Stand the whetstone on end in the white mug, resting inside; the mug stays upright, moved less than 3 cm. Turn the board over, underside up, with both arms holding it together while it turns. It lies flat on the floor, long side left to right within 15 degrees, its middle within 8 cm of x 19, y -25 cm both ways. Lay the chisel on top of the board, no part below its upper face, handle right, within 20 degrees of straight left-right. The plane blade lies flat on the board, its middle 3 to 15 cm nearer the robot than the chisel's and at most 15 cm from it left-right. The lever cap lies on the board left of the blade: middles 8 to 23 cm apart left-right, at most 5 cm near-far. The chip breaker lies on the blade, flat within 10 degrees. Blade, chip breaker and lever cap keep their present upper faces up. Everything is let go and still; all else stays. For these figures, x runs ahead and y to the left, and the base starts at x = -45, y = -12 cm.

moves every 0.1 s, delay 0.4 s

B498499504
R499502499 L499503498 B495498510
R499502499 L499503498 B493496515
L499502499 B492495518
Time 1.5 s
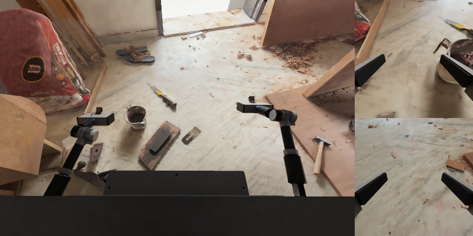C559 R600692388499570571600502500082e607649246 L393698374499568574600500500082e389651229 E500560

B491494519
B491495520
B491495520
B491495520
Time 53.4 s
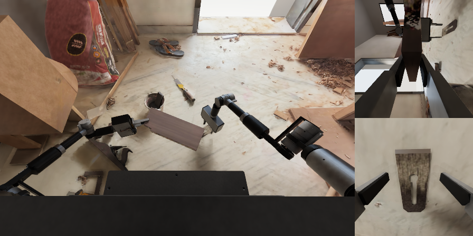C560 R547735367500600500553500415076e589629294 L456684353596501528499600501018e357640259 E500560

R500504500e492501499
R498504500
R499505499
R499504500
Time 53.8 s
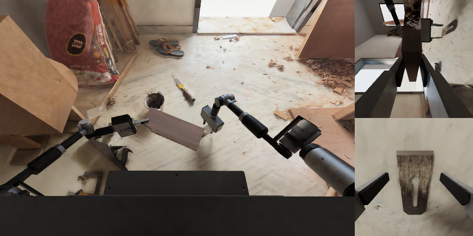C560 R547736368500600500554500416076e587628295 L456684353596501528499600501018e357640259 E500560

R500504500
R500504500
R500504500
R500504500
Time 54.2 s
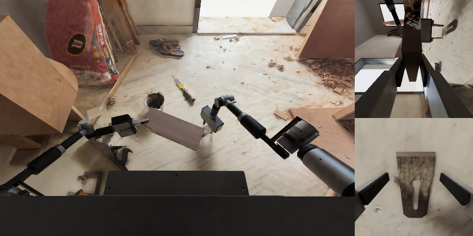C560 R547738368500600500554500416076e585628295 L456684353596501528499600501018e357640259 E500560

R500504500
R499504500
R500500500
R500500500
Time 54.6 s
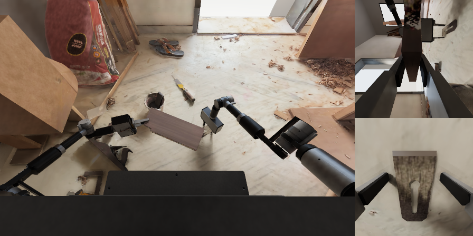C560 R547740367500600500554500416076e583628295 L456684353596501528499600501018e357640259 E500560

R501502500
R500500499
R500499499
hold
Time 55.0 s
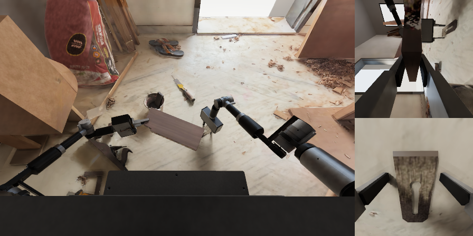C560 R546740368500600500554500416076e582627295 L456684353596501528499600501018e357640259 E500560

hold
hold
hold
R500500500500500500465
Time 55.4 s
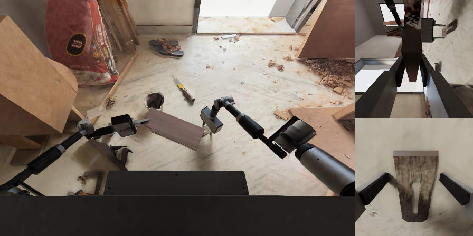C560 R546740368500600500554500416076e583628295 L456684353596501528499600501018e357640259 E500560

R500500500500500500465
R500500500500500500486
R500500500500500500486
R500500500500500500486
hold
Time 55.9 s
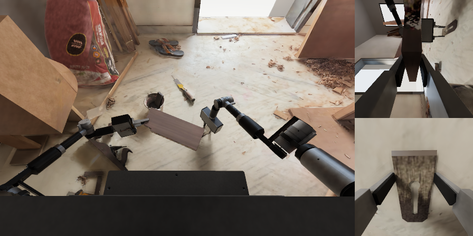C560 R546740368500600500554501416056e584628295 L456684353596501528499600501018e357640259 E500560

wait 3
R513480500500505500490
R526460500500510500490
R538462502500513500490
R543468502500515500490
R535477502501513500490
R525486501501509500490
R513494500500504500490
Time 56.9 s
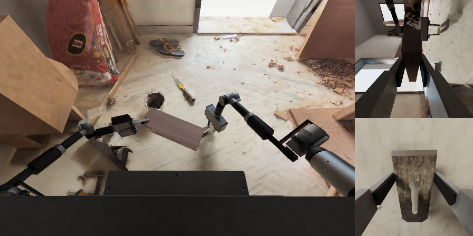C560 R552732366500600499548499412056e593630293 L456684353596501528499600501018e357640259 E500560

R503499501
hold
hold
B501494495
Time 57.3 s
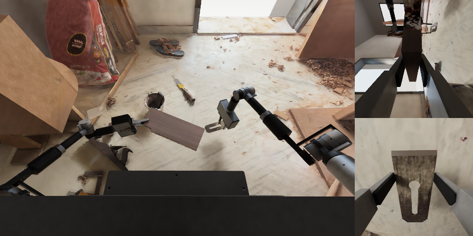C560 R567722367501600500530500404056e608630290 L456684353596501528499600501018e357640259 E500560

B502490490
B504485486
B505482484
B506482482
B506482482
B506482482
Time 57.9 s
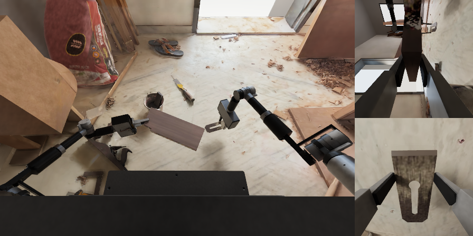C560 R568721367500600500529500404056e609630289 L457684353596501527499600501018e358640260 E500560

B506482482
B506481482
B507481482
B507481481
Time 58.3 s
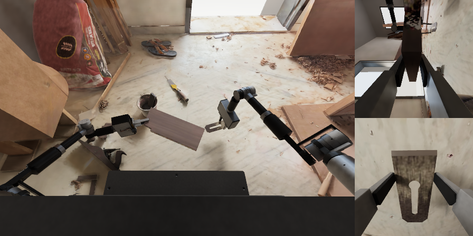C559 R575719368500600500528500404056e616628291 L464682355596501527499600501018e365638262 E500560

B507481481
B506482481
B506482482
B506482482
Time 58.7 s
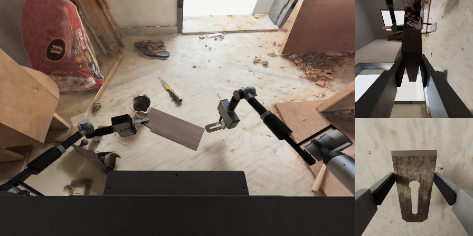C559 R575719371500600500529500404056e615628294 L464682358596501527499600501018e364638264 E500560

B507482482
B507482482
B507482482
B507481482
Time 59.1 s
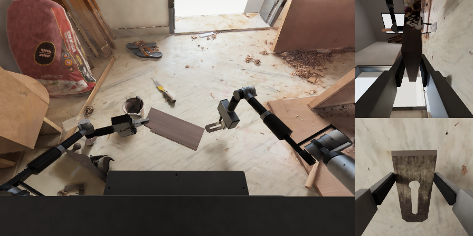C560 R575720366500600500529500404056e616629289 L464682353596501527499600501018e365639260 E500560

B506481482
B506481482
B506482481
B507482481
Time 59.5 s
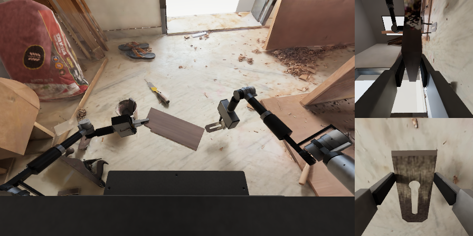C559 R574719367500600500529500404056e616628289 L464681352596501528499600501018e365637259 E500560

B507482482
B507482482
B507482482
B507482482
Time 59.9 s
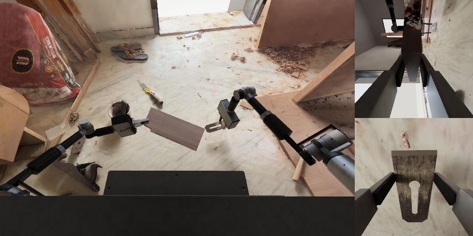C559 R572720367500600500529500404056e613629289 L461682353596501527499600501018e362639260 E500560

B507482482
B505486486
B503491492
B502495496
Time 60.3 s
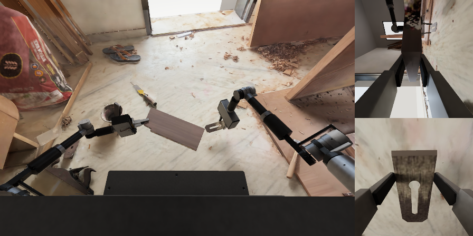C560 R575725369500600500529500404056e616634291 L465687355596501528499600501018e366644261 E500560

hold
hold
hold
hold
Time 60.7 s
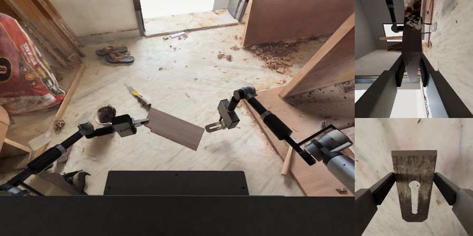C559 R574719368500600500529500404056e615628291 L463682354596501528499600501018e364638260 E500560

L500509505501496501490e505504496
L501533516503487505490e519512487
L499559522504478511490e533519477
L496575515502476514490e541520471
L495573503499480514490e539517473
L497549496498487510490e527510481
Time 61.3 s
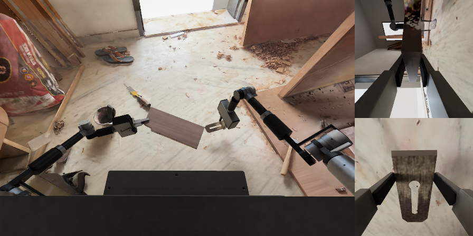C559 R574719368500600500529500404056e615628291 L463685357594502534497600503018e367639258 E500560

L500517496499495503490e510504492
L501502499
hold
hold
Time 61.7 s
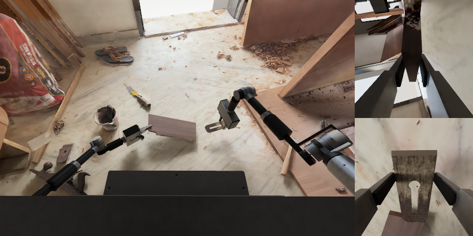C559 R574719368500600500529500404056e615628291 L460714362577519561475597501018e381646249 E500560

hold
L500504498504504504540
L500507497507509508540
L499507498508509510540
L500507498508509510525
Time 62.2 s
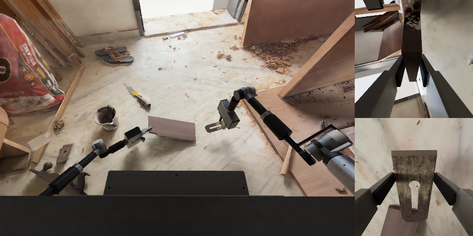C559 R574719368500600500529500404056e615628291 L460717361575520563474597500018e383647247 E500560

L500508497507509509509
L499508498508509509500
L498508497508509510500
L498508498508509510500
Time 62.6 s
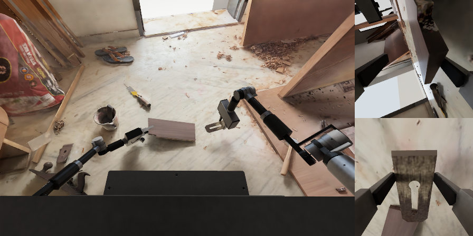C559 R574719368500600500529500404056e615628291 L461719360579523556465593512077e382646251 E500560

L498508497508509509500
L498508498508509509500
L498509498508509509500
L498508498508509509500
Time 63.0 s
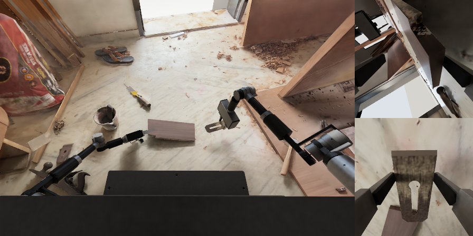C559 R574719368500600500529500404056e615628291 L461722359583528548455585528082e380644257 E500560

L497508497508509510500
L496508497508509510500
L493506496508510509500
L490504496508510509500
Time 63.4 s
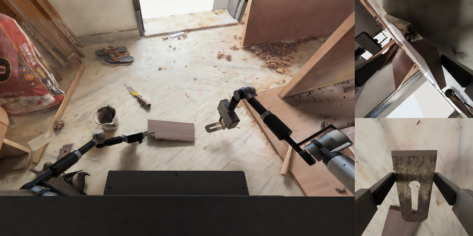C559 R574719368500600500529500404056e615628291 L460726357585534540449574544082e379642262 E500560

L489504496508509510500
L489504496508509510500
L478488495508509509500
L467472494508509509500
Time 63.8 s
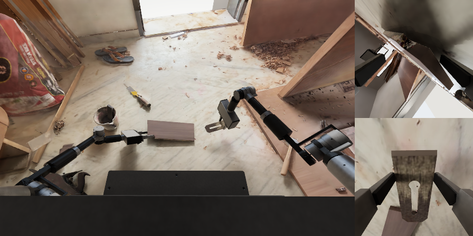C559 R574719368500600500529500404056e615628291 L458729355585542532447561559082e376640265 E500560

L474473495505506506500
L484478498502502502500
L492490498
L497499499
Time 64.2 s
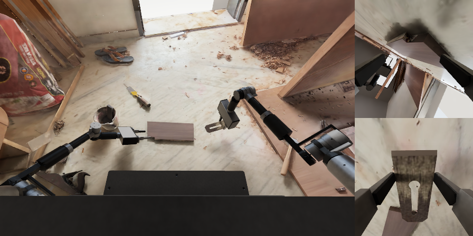C559 R574719368500600500529500404056e615628291 L451724354582550526449546572082e367637265 E500560

hold
hold
hold
R494502499500501500490e496501501
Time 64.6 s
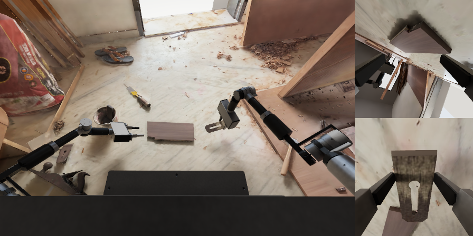C559 R574719368500600500529500404056e614628291 L446716354582552525450542576082e356633263 E500560

R475507496500504500490e484501503
R452512491499508500490e468502505
R434514487499511500490e455501505
R423513483499512500490e448500503
R419511479500512501490e445498501
R423509478501511500490e447496498
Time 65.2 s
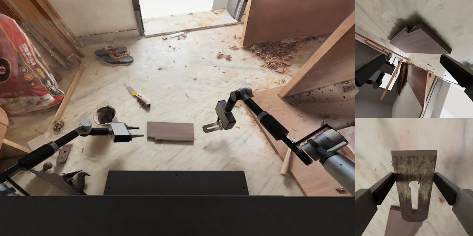C559 R570721367500600500526499403056e612629291 L446716354582552525450542575082e356633263 E500560

R433506478500509500490e452494497
R448502482500508500490e462494496
R468500488501505500490e477496497
R488500495e492499499
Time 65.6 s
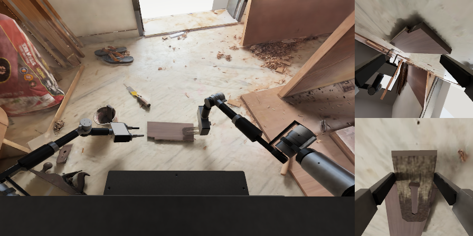C559 R534727360500600499504499400056e589628293 L446716354582552525450542576082e356633263 E500560

R498501499
hold
hold
hold
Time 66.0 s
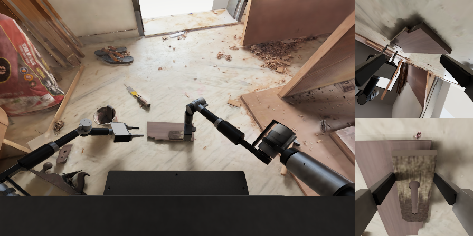C559 R516728353500600500494500400056e575627291 L446716354582552525450542576082e356633263 E500560

R500505502e494497501
R499515504500499500490e485494502
R500516503e484493502
R499507501e491496501
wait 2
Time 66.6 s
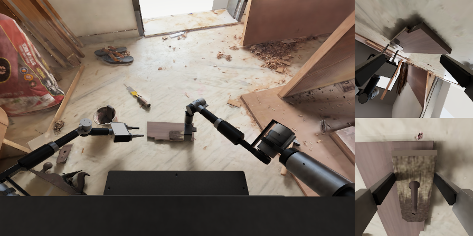C559 R516730354500600501495501400056e574626292 L446716354582552525450542576082e356633263 E500560

hold
hold
R500500500500500500514
R500500500500500500513
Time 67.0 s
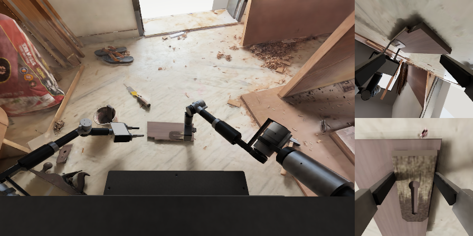C559 R516733355500600501495501400056e571625292 L446716354582552525450542576082e356633263 E500560

hold
hold
hold
hold
hold
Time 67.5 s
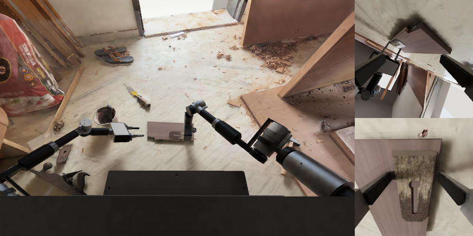C559 R516733355500600501495501400069e572625292 L446716354582552525450542576082e356633263 E500560

hold
R512481502
R524462504
R536462508
R541466509
R544469509
R544470509
R544472509
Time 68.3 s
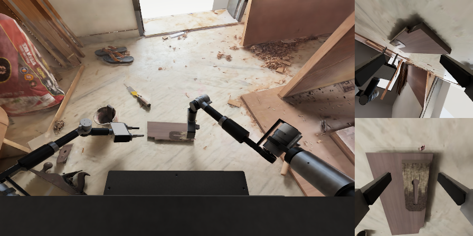C559 R521725355500600500496500400069e580627293 L446716354582552525450542576082e356633263 E500560

R543473509
R541475509
R541476509
R539476508
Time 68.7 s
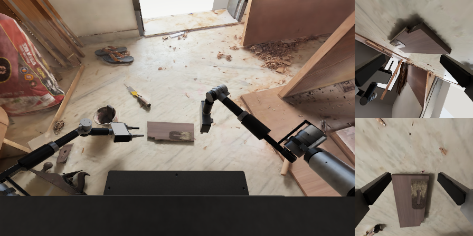C559 R538710358500600500496500400069e599628293 L446716354582552525450542576082e356633263 E500560

R538477508
R522488505
R506498502
hold
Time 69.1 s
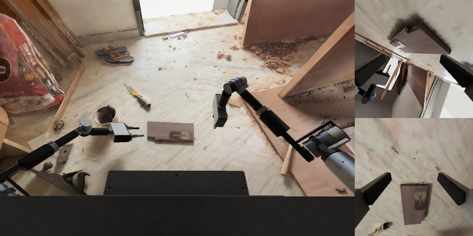C559 R556699361500600500496500400069e613627294 L446716354582552525450542576082e356633263 E500560

hold
hold
hold
L492478498501504502500
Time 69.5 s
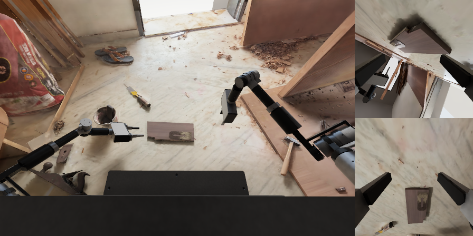C559 R566693364500600500494500400069e620625294 L446716354582552525450542576082e354632263 E500560

L484456495503508503500
L475453492505511505500
L469457491506513506500
L474467493505511505500
L481478496504508504500
L490488498502504502500
L497497500
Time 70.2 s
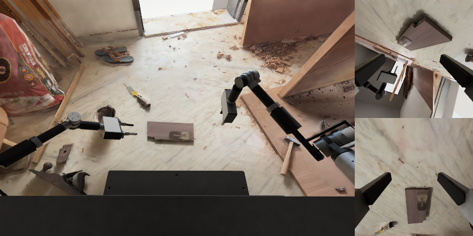C559 R566693364500600500494500400069e620625294 L438700350581556517458536584082e343624263 E500560

hold
hold
L499501500501501500500e500501499
L494505499503502502500e499500498
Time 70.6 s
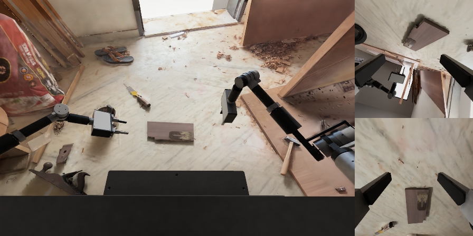C559 R566693364500600500494500400069e620625294 L431692348580559511466530589082e336616264 E500560

L487510496506504505500e497499496
L480514493508508507500e495498494
L474517492510510508500e494497494
L468520491512511510500e493497491
L462523488512513512500e492496490
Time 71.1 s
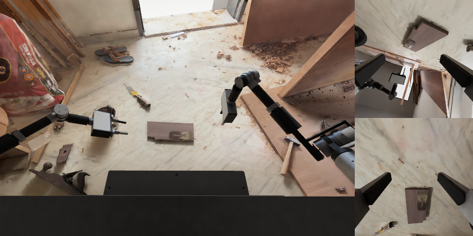C559 R566693364500600500494500400069e620625294 L430694348579560511467526591082e336616264 E500560

L458524486513516513500e492495490
L454524485514519514500e491494489
L450524484513521515500e491494489
L447523482512522515500e490493488
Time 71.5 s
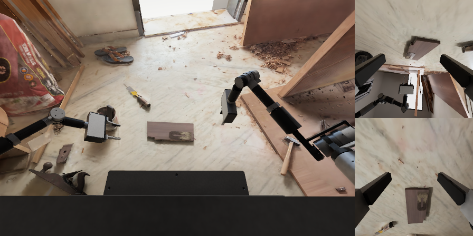C559 R566693364500600500494500400069e620625294 L417702344572569510480506598082e333615260 E500560

L444521482512523515500e489492488
L442520481511524516500e490491487
L442517480510525515500e490491488
L442514480508526515500e490491489
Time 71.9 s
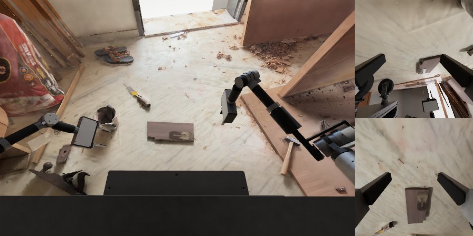C559 R566693364500600500494500400069e620625294 L397712338557582507512483598082e329612256 E500560

L443511481506526515500e491491490
L445508482505525514500e492491491
L448505483503524512500e492491492
L451503484502523511500e493492493
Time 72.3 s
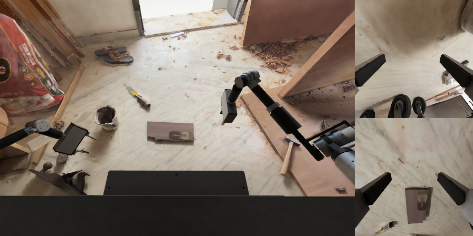C559 R566693364500600500494500400069e620625294 L372720330539592503553475581082e325609251 E500560

L455501487501521511500e494493493
L461500487500519510500e495493495
L467499490500516508500e495494495
L473498492499513506500e497495497
